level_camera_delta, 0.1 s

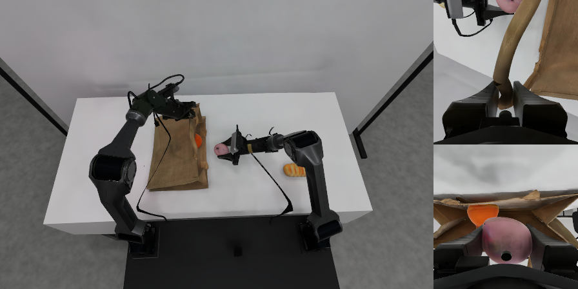R 7 1013 507, -90 42 8, -9 0 -100, 52. L -111 811 562, 51 80 32, -84 54 -1, 16. Camera 1092, -1 88 47, 100 1 0

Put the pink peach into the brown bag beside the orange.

R441511491498497511459 L500500500500500500493
